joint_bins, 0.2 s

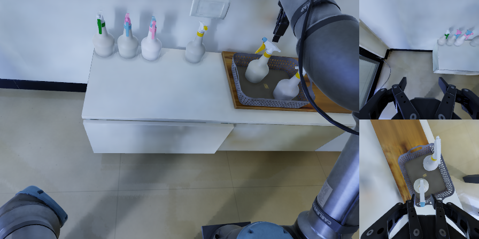R joints -96 -122 -59 -90 82 107, 688 -548 253, -6 -14 -99, -92 39 0, 48. L joints -45 -53 -111 -85 72 40, 372 371 418, 48 2 -88, 3 -100 -1, 88. Camera 10 -20 734, 52 -20 -83, -10 -98 17

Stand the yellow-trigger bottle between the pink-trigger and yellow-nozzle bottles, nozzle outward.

128 128 128 128 127 128 141 128 128 128 128 128 128 255
